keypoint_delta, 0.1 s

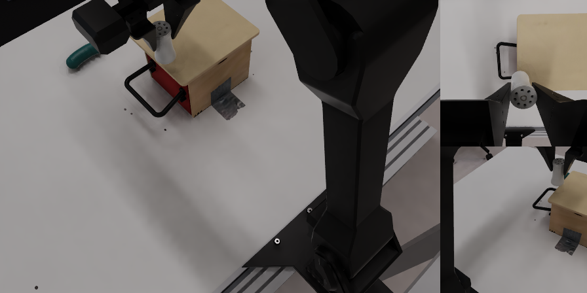R -83 389 376, -2 100 3, 75 0 66, 25. Camera 556, -1 88 47, 100 1 0

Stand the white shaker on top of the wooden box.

R535496546516501514489500491
